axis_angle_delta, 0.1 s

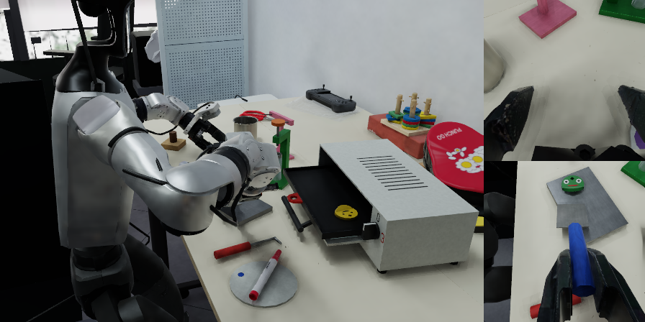R 224 -73 95, 3 72 -70, 100 -5 -1, 15. L 305 293 32, 69 -43 -58, -53 -84 -1, 83. Camera -17 -776 510, 30 85 -42, 94 -33 0

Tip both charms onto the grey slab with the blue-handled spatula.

right position: 0.7 -1.3 0.3; rotation: 0.93 -0.21 -0.29 5.1; gripper: 0.0
left position: 0.0 0.0 0.0
